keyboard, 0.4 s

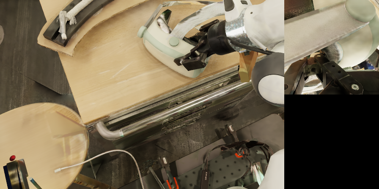R 106 728 354, -59 80 13, -45 -19 -87, 70. Camera 798, 0 95 31, 100 0 0

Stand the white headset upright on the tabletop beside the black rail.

> d1 z17
